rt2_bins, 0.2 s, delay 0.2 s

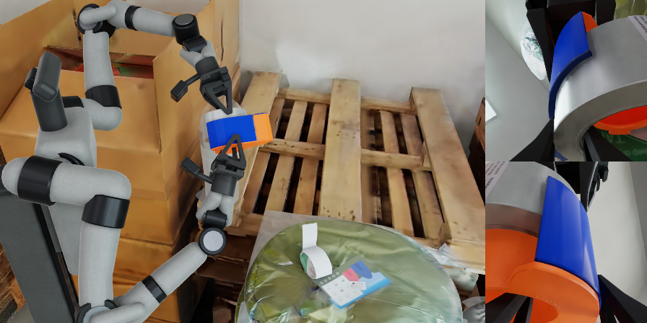R 385 -76 450, 40 67 63, 7 -71 71, 47. L 383 -28 507, 24 -71 -67, 5 69 -72, 19. Camera 160 -998 1053, 21 79 -57, 97 -26 0

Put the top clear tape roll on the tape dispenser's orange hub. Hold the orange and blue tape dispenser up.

0 128 128 128 128 128 128 246 129 131 130 128 129 128 88
